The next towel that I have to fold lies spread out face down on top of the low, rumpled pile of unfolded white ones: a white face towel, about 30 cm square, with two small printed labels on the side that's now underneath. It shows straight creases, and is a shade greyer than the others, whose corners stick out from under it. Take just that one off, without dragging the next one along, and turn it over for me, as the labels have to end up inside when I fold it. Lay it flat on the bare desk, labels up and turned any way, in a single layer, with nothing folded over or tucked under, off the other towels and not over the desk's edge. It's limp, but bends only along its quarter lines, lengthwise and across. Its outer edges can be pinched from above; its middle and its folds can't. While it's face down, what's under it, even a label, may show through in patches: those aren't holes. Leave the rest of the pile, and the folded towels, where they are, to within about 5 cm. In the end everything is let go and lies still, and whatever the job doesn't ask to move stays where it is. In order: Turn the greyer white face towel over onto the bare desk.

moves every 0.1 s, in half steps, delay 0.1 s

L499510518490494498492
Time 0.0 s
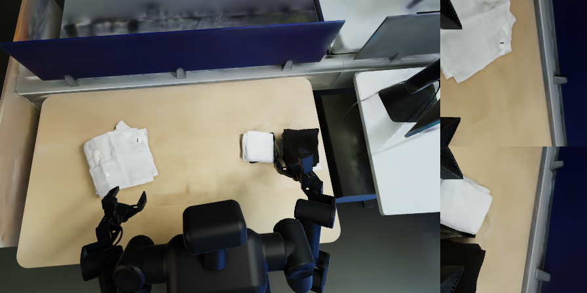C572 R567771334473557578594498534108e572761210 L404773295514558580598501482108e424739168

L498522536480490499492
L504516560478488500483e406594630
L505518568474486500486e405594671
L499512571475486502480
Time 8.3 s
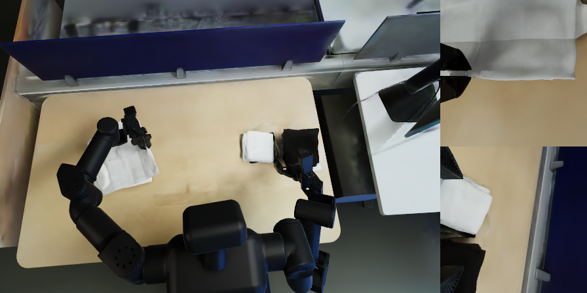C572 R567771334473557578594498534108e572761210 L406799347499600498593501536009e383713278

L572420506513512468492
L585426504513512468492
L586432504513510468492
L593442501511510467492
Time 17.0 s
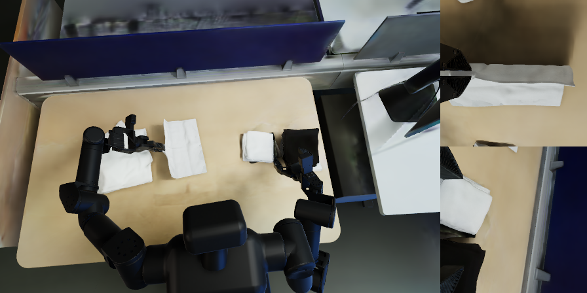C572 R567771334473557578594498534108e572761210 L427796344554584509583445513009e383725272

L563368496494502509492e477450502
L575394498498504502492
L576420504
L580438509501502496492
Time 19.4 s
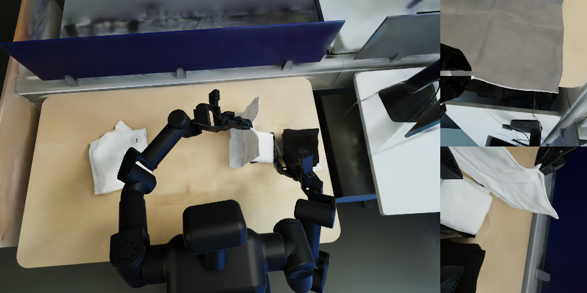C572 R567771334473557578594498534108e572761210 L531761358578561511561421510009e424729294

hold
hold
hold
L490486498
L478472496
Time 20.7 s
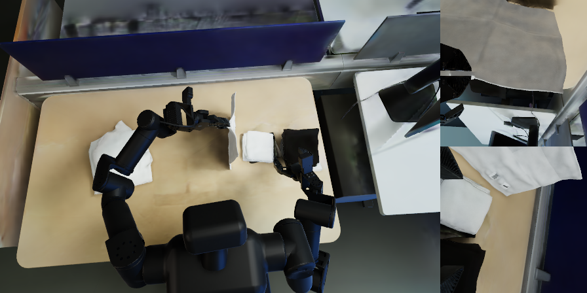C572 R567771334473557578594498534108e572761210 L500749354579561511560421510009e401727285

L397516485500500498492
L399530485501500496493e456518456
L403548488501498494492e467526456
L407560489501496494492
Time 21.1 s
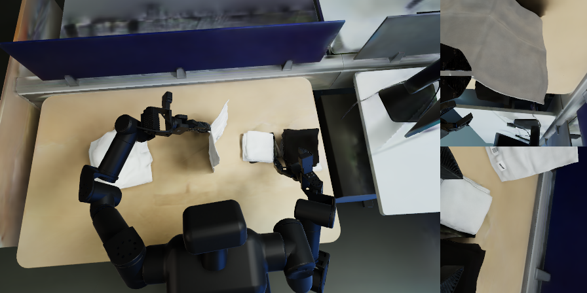C572 R567771334473557578594498534108e572761210 L480754350581558511558419507009e392729278

L418576491499498492492
L428582492500498490492
L437588492498498489492
L440586492500498488492
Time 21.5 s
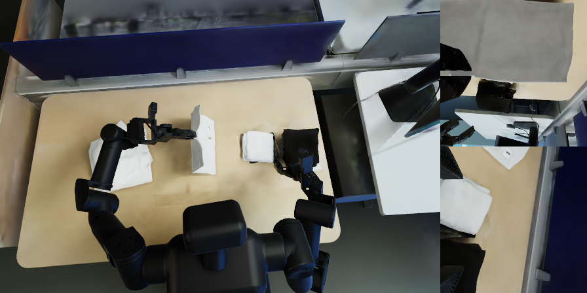C572 R567771334473557578594498534108e572761210 L465771348584553512553415507009e391733273

L438582494500498490492
L434574493499496492492
L432568495499496494493e484484499
L432568493501498494492e476472500
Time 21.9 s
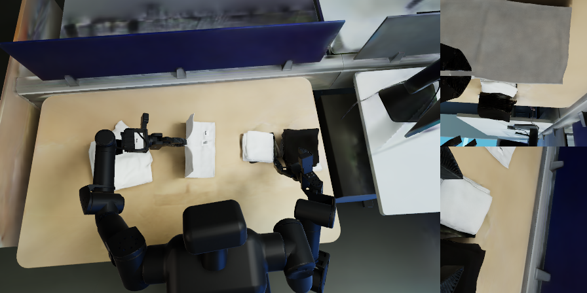C572 R567771334473557578594498534108e572761210 L454787347587547513547412508009e392735273

L421582489
L415590484
L424580483
L433568487
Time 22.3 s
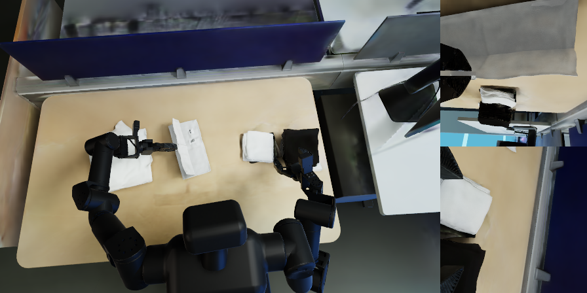C572 R567771334473557578594498534108e572761210 L440800345588546513546411506009e391732274

L443558491497500506492
L449554492496500510492
L454546495498500512492
L459540493498500512492
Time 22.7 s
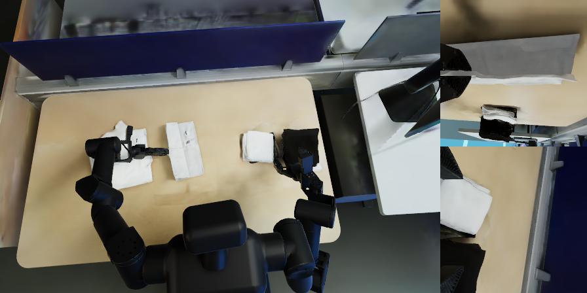C572 R567771334473557578594498534108e572761210 L428813343585551512551414508009e396731279

L468532495498500510492
L472528497498500510492
L480520499499500508492
L486512500499500506492
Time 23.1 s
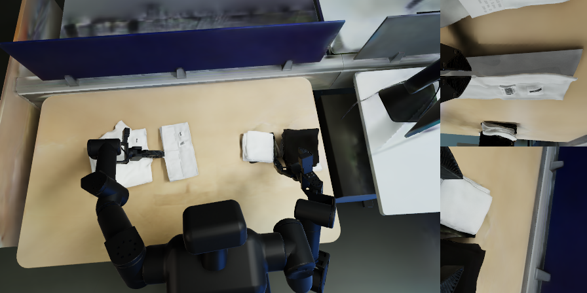C572 R567771334473557578594498534108e572761210 L422819342581557512556418508009e400731282

L492506499
hold
hold
hold
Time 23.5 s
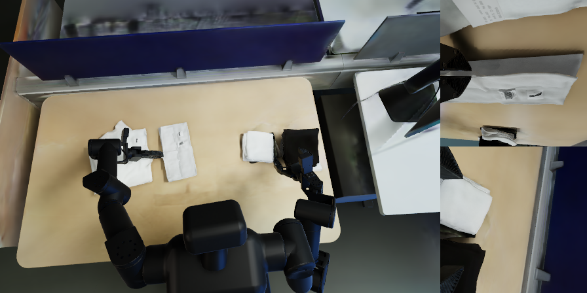C572 R567771334473557578594498534108e572761210 L421819342581558512557418509009e399730282

L504488501499500506493
L506476501498500510492
L510446504500500514492
L520434503499500520492
L527410508498500522492
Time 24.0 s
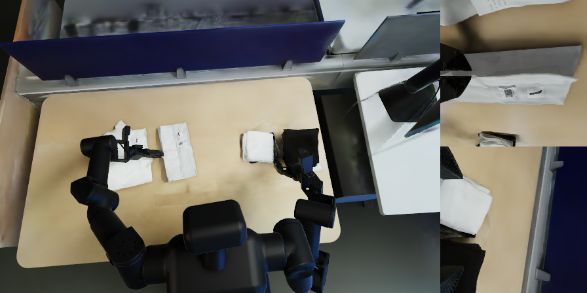C572 R567771334473557578594498534108e572761210 L422814341574567510566425512009e391729276

L531398509498500524492
L533390509498500522492
L534378506498502524493
L537368506498502524493e464458486
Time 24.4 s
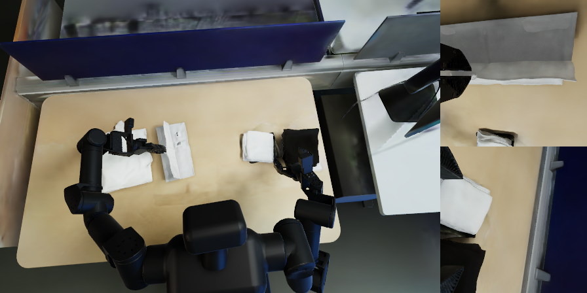C572 R567771334473557578594498534108e572761210 L429799343564576509575435513009e385727272

L542358505498502524493e457442489
L555362499495502519493e463440494
L566374493494504513493e473446502
L578400493495504507493e490460511
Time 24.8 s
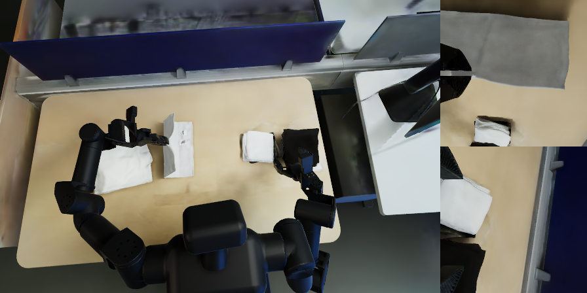C572 R567771334473557578594498534108e572761210 L439775346557582509581442514009e382721272

L579426503
L584454508
L597464512
L602480511501504496493
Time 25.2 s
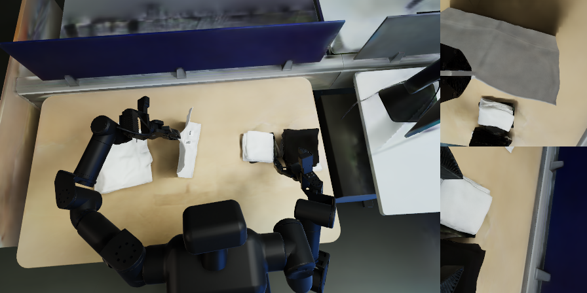C572 R567771334473557578594498534108e572761210 L456764348555583508582444514009e383718276

L604486511501502492492
L603494513502502490492
L606494511502502488492
L603496513502502490493e557538526
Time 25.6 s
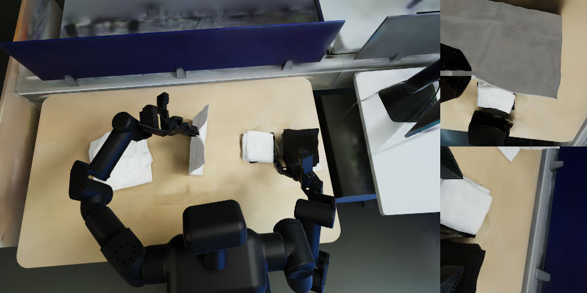C572 R567771334473557578594498534108e572761210 L474762351560580509578439513009e390720281

L601500513502500490492e561540524
L605498513502500488493
L601498515502500490492
L589496513501500492492
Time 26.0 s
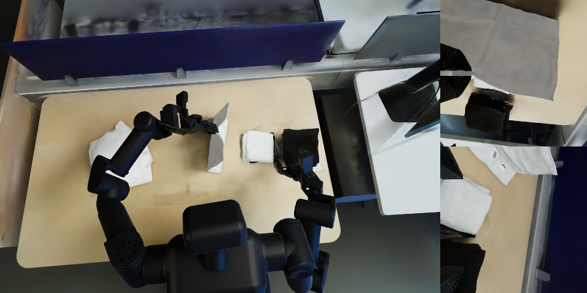C572 R567771334473557578594498534108e572761210 L495762354565575510574434512009e402726286

L578498509501500494492
L557500509501500494492e544512513
L546500505e537510510
L530498505
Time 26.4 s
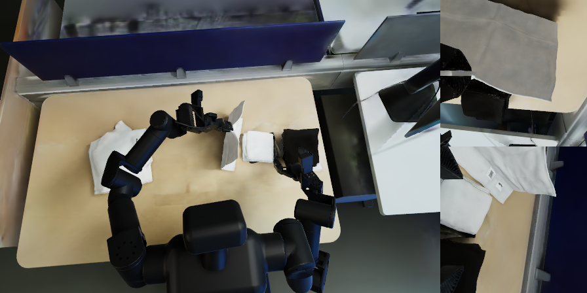C572 R567771334473557578594498534108e572761210 L509762356568572510572431511009e411728290

L520496503499500496492
L508498503
hold
hold
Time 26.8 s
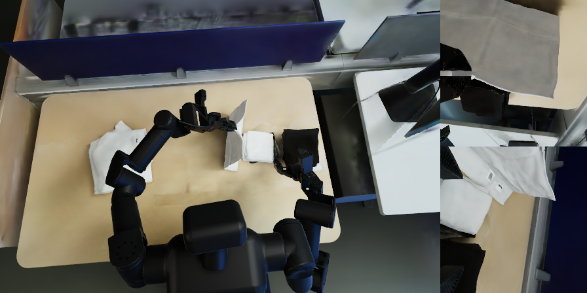C572 R567771334473557578594498534108e572761210 L512762356569571510570430512009e414729291

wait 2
L486498498
L470500495
L446502493503500496492
L433504489503500494493
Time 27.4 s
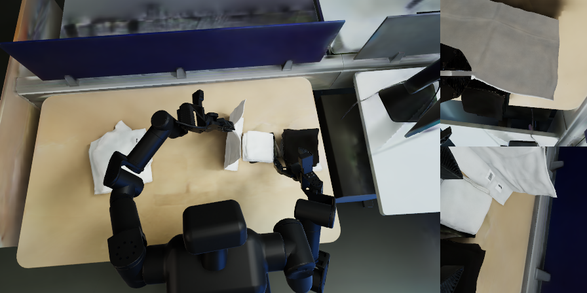C572 R567771334473557578594498534108e572761210 L509762355570571510570429511009e411729289

L417512486501500494492
L411516485501500492492
L407524487501498492492
L407530487502498490492
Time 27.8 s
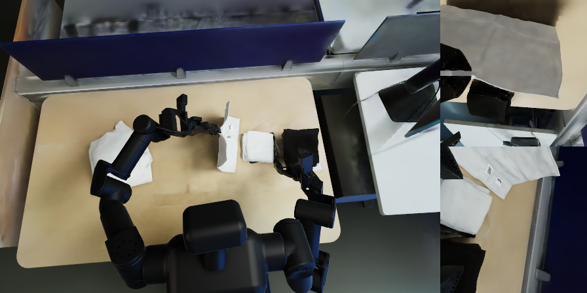C572 R567771334473557578594498534108e572761210 L490765353574566511565425510009e399731282

L413544486502500490492
L414556490499498492492e479520468
L420560491499498492492e488520474
L422558491500498490492
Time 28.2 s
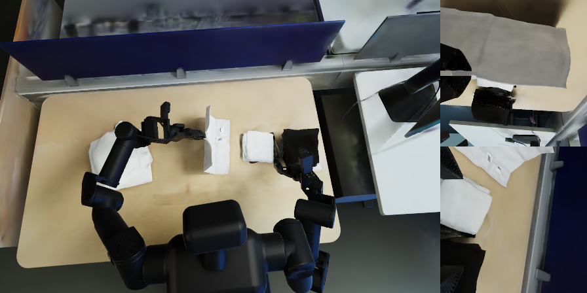C572 R567771334473557578594498534108e572761210 L475775350579560511560420508009e393733276

L418558491499498492492
L416556490499498492492
L418554491499498492492
L418552493499496492492
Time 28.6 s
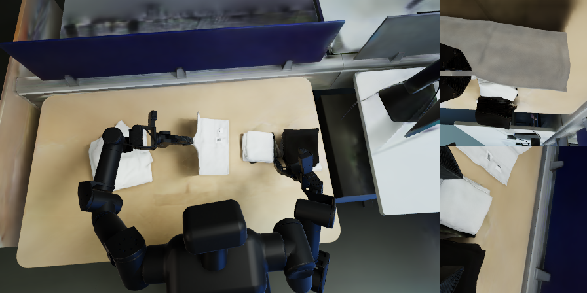C572 R567771334473557578594498534108e572761210 L459787347583555511555416507009e391734273

L422552493501496494492e480478499
L420554491501498496492e478472500
L419562487
L425564488
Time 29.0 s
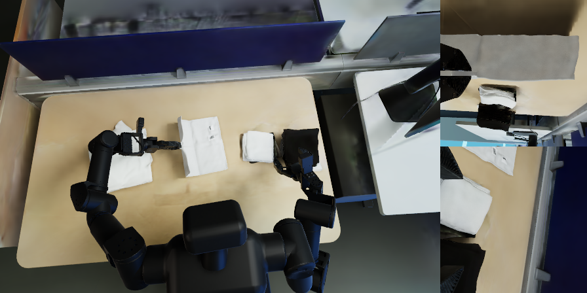C572 R567771334473557578594498534108e572761210 L446796346585551513550414507009e389731273

L433560489
L439556490
L449550492
L453548492497500506492
